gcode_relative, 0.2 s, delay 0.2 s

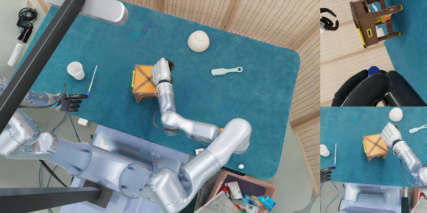R 438 -80 243, 25 -17 -95, 62 79 2, 13, tips -19 92 111, -40 105 142, -39 76 93, -50 75 74, -64 75 60. L 257 239 146, 74 -66 -13, 9 29 -95, 14, tips 9 97 115, 33 107 145, 30 72 85, 43 78 70, 57 75 56. Camera 7 -193 1224, 28 10 -95, 34 -94 0

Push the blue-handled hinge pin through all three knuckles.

T1 G91 G1 X-0.3 Y14.9 Z-11.0 A4.3 B0.7 C-3.7 S18.0
T2 G91 G1 X-5.7 Y-26.7 Z-4.3 A-5.4 B0.3 C1.6 S0.0
